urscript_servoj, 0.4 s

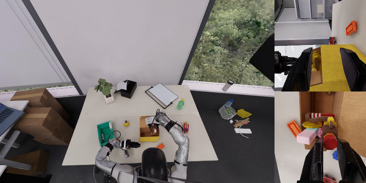R joints -130 -37 113 29 54 29 80, 327 -50 185, -2 11 -99, 99 15 0, 17. L joints -46 72 -61 6 63 -57 55, 203 73 111, 0 -100 -2, -1 2 -100, 38. Camera -57 70 1039, 65 3 -76, 3 -100 -1
servoj([-2.2620, -0.6382, 1.9782, 0.5090, 0.9456, 0.5009, 1.3986]) # right
rq_move(202) # right
servoj([-0.7973, 1.2622, -1.0702, 0.0972, 1.0919, -0.9905, 0.9533]) # left
rq_move(140) # left

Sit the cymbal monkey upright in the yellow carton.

servoj([-2.1696, -0.6335, 2.0006, 0.3959, 0.9443, 0.5343, 1.2380]) # right
rq_move(255) # right
rq_move(143) # left
